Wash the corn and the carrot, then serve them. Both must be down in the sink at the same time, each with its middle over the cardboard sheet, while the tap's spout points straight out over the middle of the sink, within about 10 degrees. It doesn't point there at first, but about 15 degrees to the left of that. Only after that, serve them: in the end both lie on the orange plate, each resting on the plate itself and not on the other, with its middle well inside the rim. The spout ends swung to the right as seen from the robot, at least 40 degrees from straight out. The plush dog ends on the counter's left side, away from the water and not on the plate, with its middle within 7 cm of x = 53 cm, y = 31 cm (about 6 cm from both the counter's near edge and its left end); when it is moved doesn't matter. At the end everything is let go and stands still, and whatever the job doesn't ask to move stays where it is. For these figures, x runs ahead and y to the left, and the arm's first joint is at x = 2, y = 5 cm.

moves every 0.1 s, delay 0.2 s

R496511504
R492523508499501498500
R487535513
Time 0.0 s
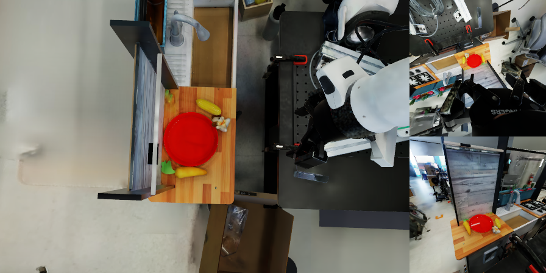C586 R541695269467594488475480405087e678613296

R484544517498502497500
R482548519498502497500
R485535514
R485534513498501498493
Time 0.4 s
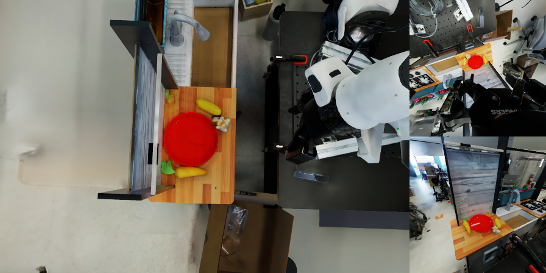C586 R539703272469594488473480406087e672610296

R484535514498501499493
R482540516498501499494
R486532514
R486535514498501498500
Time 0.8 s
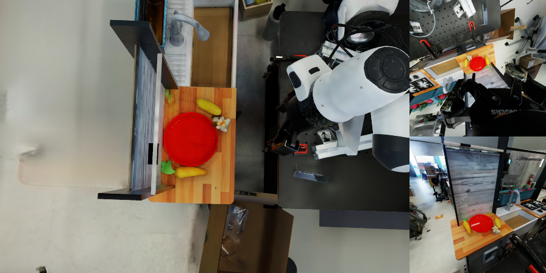C586 R535714275471595488472479406080e660605296

R484537515498501498500
R482540516498501498500
R484531512
R482533512498501499494
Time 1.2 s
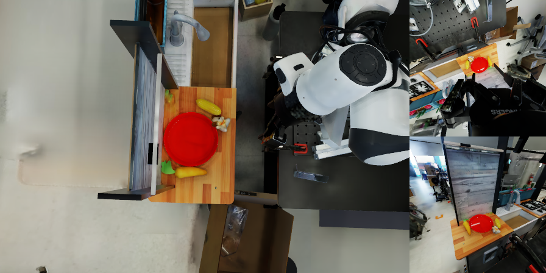C586 R532725279474596487470479407080e648603296

R480535511498501499494
R478540513498501498500
R482532510
R480534511498501498500
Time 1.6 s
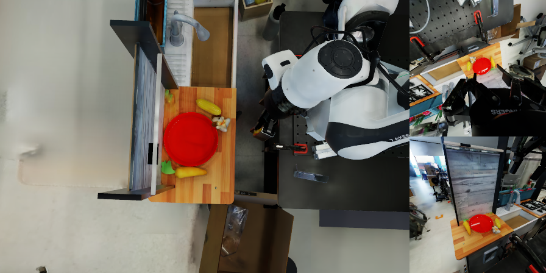C586 R529735283476596486468478408073e635602297

R479536512
R478541514498502499500
R481533512
R481536513500501499495
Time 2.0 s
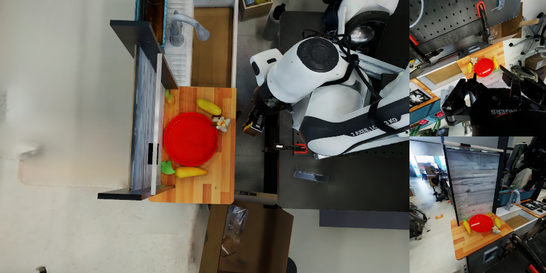C586 R525745286478596484466477409074e620604297

R479537514500501499495
R478541516500501499500
R481533515
R481536516500501499500
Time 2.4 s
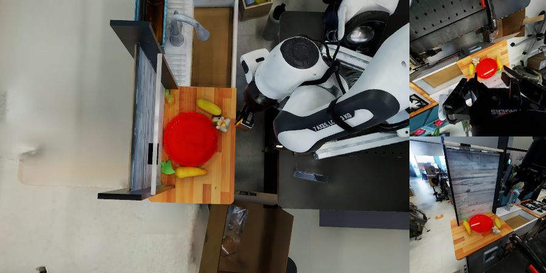C586 R522755289480596483465476410068e607607296

R480538516499502499500
R479541516499502499500
R482533514
R481535514499501499494
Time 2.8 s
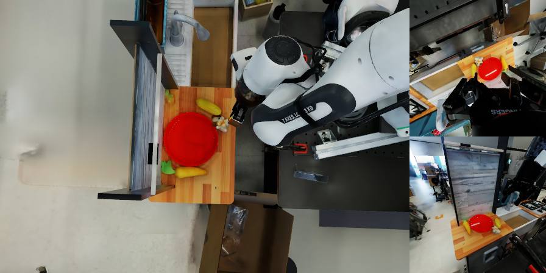C586 R518766293482597482463477410068e595613297

R480538514499501499494
R478541515499502499500
R482533513
R482536514499502499500
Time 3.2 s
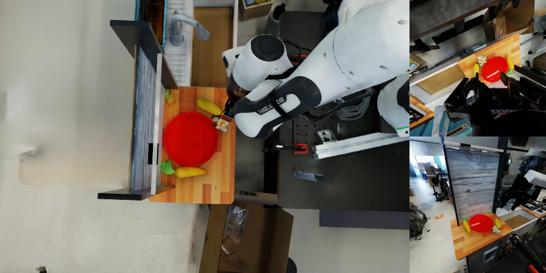C586 R514776297485597481461477411062e585620299

R481538514
R479541515499502499500
R482533513
R483532512499501499495
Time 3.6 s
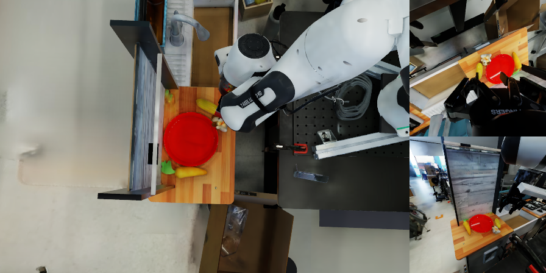C586 R511786300487597480459477412062e576629302

R485529512499501499495
R486526511
R488523511
R490519510
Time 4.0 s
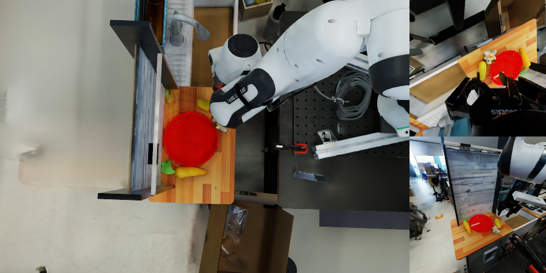C586 R507796303488597480457476413057e570637305

R492513508
R493510507499499499500
R494508507
R495508506
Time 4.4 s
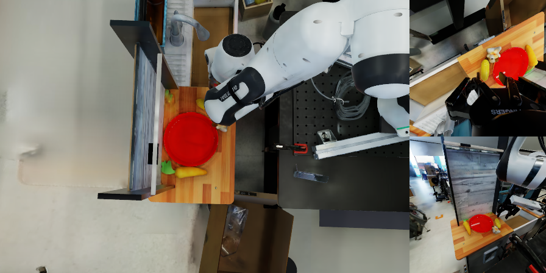C586 R505801305488597479456476413057e567642306

R495509506
R496509506
R496509505
R497506505
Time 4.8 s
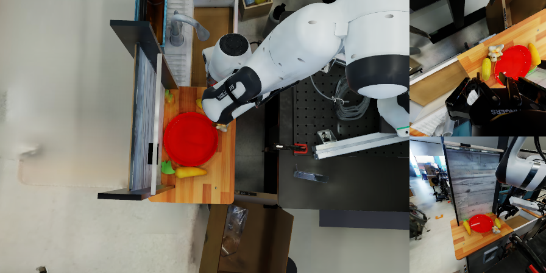C586 R503804306489597479457476413057e565644306

R498503504
R499501503
R499500503
R500499503
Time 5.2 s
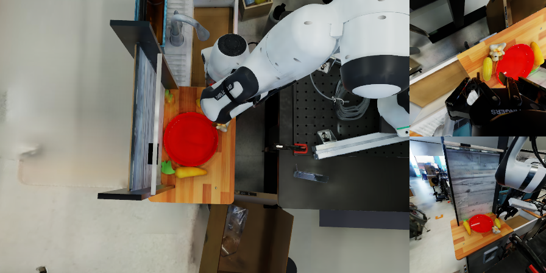C586 R503806307489597479457476413057e564646307

R500499503
R500500503
R500500502
hold
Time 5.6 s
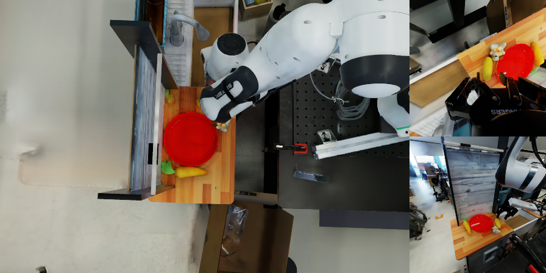C586 R503806307489597479457476413057e564646307

hold
hold
hold
R499506498502503499500
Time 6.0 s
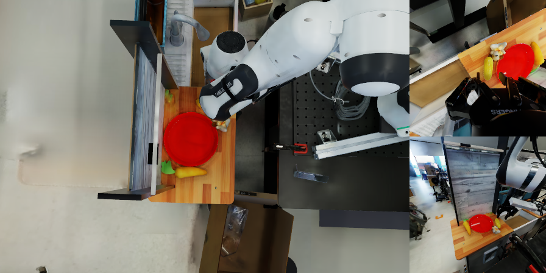C586 R503806308489597478457476413057e564647307

R499512496504506498500
R498518495504506498500
R497522494503504498500
R496518497503503500500
R495517501503502500500
R495515503503502501500
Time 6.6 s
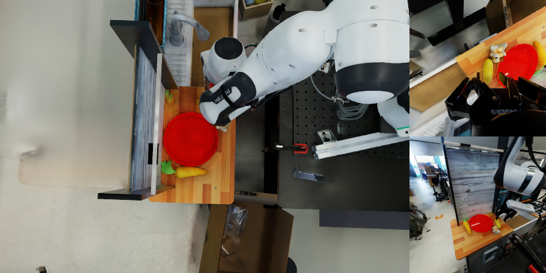C586 R503810305491597479454478414057e563649305

R494514502503502501500
R495511502503502501500
R495510501503502501500
R496510500503502501500
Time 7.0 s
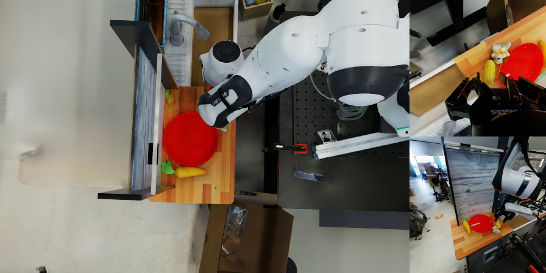C586 R503814305492597479454478414057e561653305

R496510500503502502500
R496511500503502502500
R496509499503502502500
R496506500502502501500
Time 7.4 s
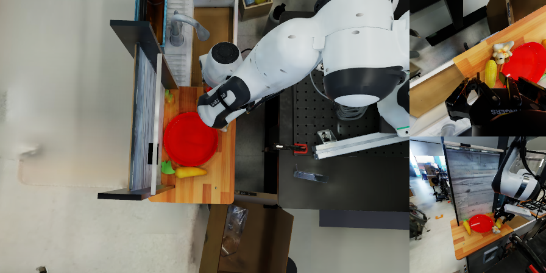C586 R502816305492598480454478414057e560655305

R496503500502502501500
R497501501502502501500
R497501501502502501500
R498501501502502501500
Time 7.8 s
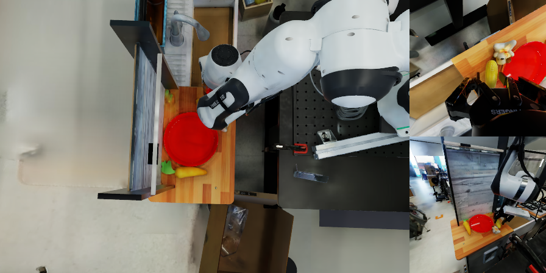C586 R502818305492598480454478414057e560657305

R499501501502502501500
R499501500502501501460
R500501499501501501460
R501500499501500500460
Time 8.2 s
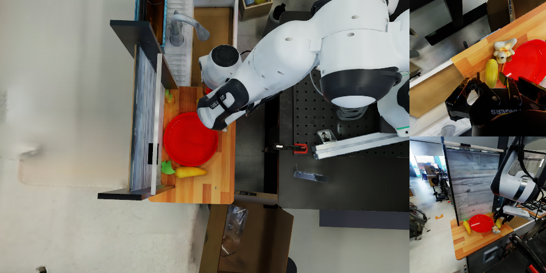C586 R501818305491598481453479414056e560657305

R501500500500500500460
R501499500500500500465
R501499501500500500471
R501499501500500500472
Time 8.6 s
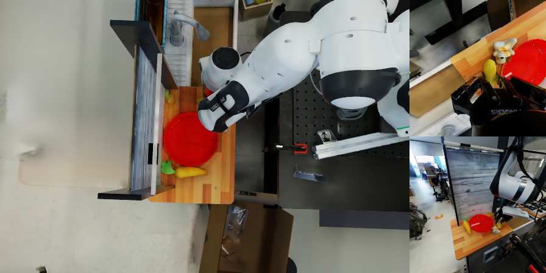C586 R501818305490598482452480414030e560658304

R501499501500500500472
R501499501500500500472
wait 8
R503487504
R504475508
R509459520500501499490
R514445530
R520449536500502498490
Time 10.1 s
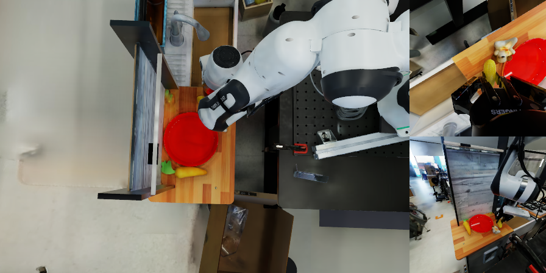C586 R501816307490598483452480415029e560656305

R525458538500503497490
R527469537500504496490
R522481523499503496490
R520486523499503496490
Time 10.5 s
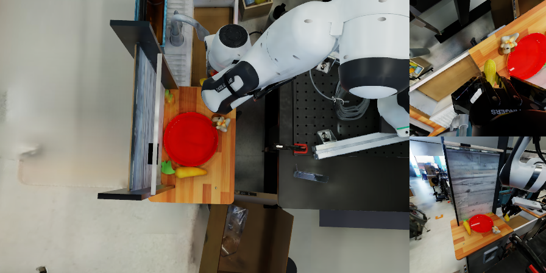C586 R504805320489598487449483416029e565646307

R518488525500503496490
R519488532501504496490
R514489523500503497490
R512489525499503497490
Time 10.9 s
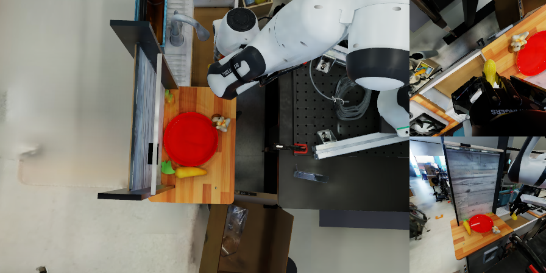C586 R510802330491599490445486418029e567642309

R511490528499503497490
R511490535500504497490
R508491526499503497490
R506492528499503497490
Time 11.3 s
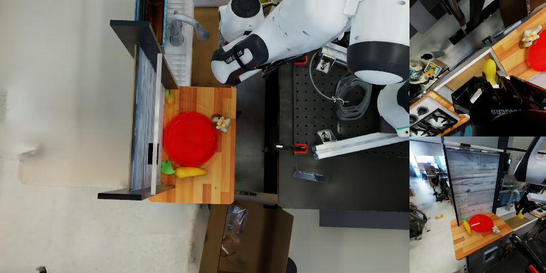C586 R514800340493599493441490420029e568641311

R503493531499504497490
R502494537500505497490
R498495528500503498490
R496498531500503498490
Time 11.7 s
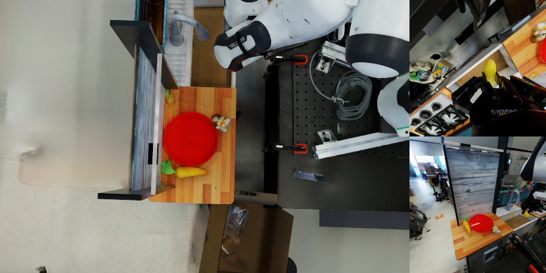C586 R518799351495600495438493422029e569641314

R495501534500504498490
R494504541500504497490
R494505532500503498490
R491511534501503497490
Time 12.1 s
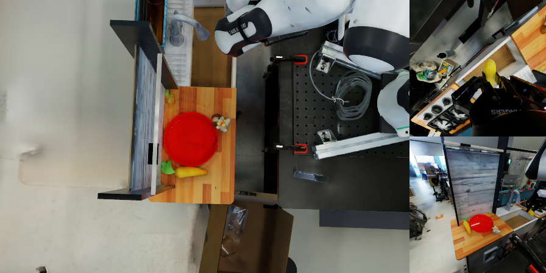C586 R519797362497600497434496425029e569641316

R488515535501504497490
R485519540501504496490
R478529534501503497490
R472537527
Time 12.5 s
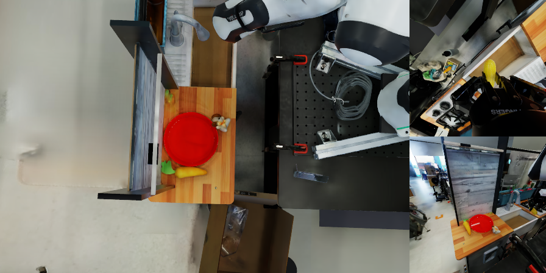C586 R519798373498600500431498428029e568645319

R468545519
R473537511
R474540506
R473542504
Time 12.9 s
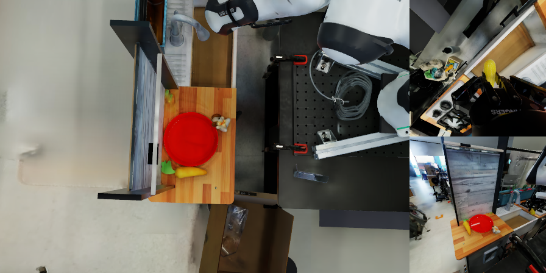C586 R514806381500600501429501430029e564655322

R474541502
R477546502
R481549502
R485542502
